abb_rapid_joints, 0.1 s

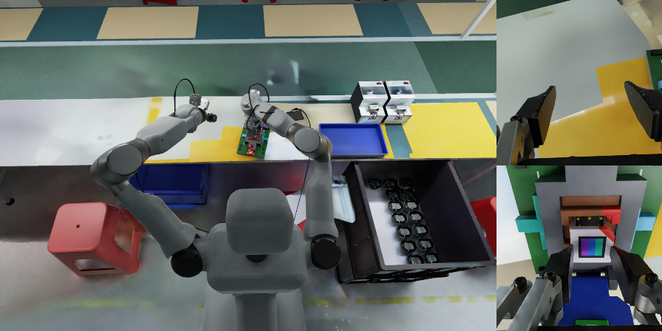R joints -136 -88 84 50 9 31 -63, 674 -23 81, 25 -5 -97, 23 97 1, 35. L joints 103 58 -60 -92 -145 26 -15, 668 202 220, 59 -12 -80, -22 -98 -1, 60. Camera -160 26 1257, 47 -1 -88, -2 -100 0
T_ROB_R: MoveAbsJ [-136.0,-87.7,83.9,49.8,9.4,31.2,-63.5], vmax, fine, tool0;
T_ROB_R: g_MoveTo 34.8;
T_ROB_L: MoveAbsJ [102.7,58.1,-59.7,-91.8,-145.3,25.6,-15.2], vmax, fine, tool0;
T_ROB_L: g_MoveTo 60.1;

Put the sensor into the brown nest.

T_ROB_R: MoveAbsJ [-138.4,-86.6,88.5,49.8,5.5,30.6,-65.5], vmax, fine, tool0;
T_ROB_R: g_MoveTo 22.6;
T_ROB_L: MoveAbsJ [102.7,58.1,-59.7,-91.8,-145.3,25.6,-15.1], vmax, fine, tool0;
T_ROB_L: g_MoveTo 60.5;
